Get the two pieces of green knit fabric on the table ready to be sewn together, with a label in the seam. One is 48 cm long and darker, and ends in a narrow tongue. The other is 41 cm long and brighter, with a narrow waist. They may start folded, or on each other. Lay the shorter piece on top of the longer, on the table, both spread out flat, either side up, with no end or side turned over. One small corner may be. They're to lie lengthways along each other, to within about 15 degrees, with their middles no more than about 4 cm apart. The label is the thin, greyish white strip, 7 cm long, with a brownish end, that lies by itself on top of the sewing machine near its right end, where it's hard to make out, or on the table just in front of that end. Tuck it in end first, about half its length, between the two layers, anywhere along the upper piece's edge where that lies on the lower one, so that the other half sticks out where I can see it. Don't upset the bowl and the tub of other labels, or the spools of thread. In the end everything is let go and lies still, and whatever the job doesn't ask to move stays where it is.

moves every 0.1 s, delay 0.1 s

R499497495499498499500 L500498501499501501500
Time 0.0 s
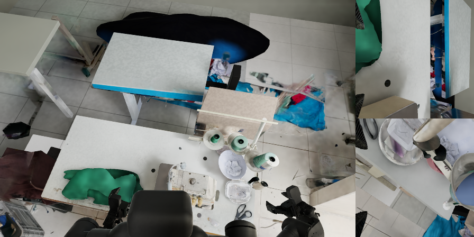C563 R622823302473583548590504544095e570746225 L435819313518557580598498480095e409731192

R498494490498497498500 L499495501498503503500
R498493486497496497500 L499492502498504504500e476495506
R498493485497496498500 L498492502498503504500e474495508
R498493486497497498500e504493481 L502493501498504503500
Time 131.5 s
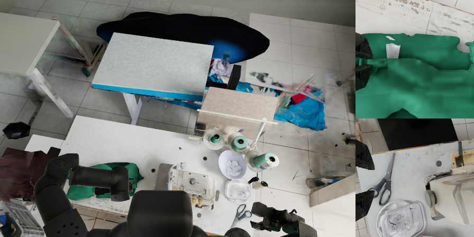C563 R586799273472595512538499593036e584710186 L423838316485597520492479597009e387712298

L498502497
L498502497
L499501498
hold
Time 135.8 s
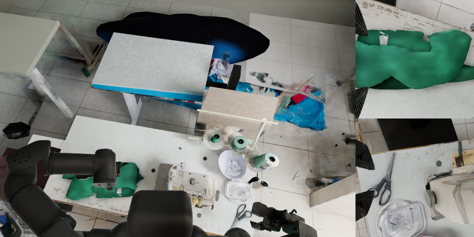C563 R586799273472595512538499593036e584710186 L413799321481597514494484599080e374684297

done
